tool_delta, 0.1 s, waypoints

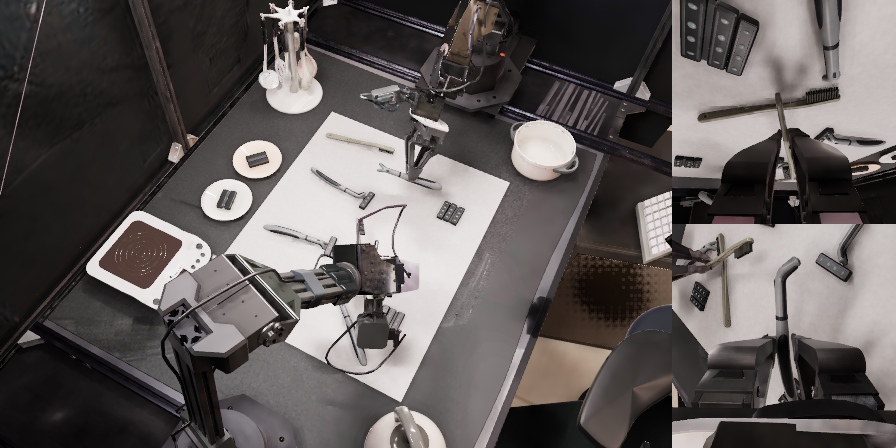R 137 901 720, -32 76 -57, -7 58 81, 10. L 52 944 541, -7 85 53, -100 -7 -2, 3. Camera 989, 0 83 56, 100 0 0

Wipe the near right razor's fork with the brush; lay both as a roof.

R484508492490497493490 L506460492495510494497
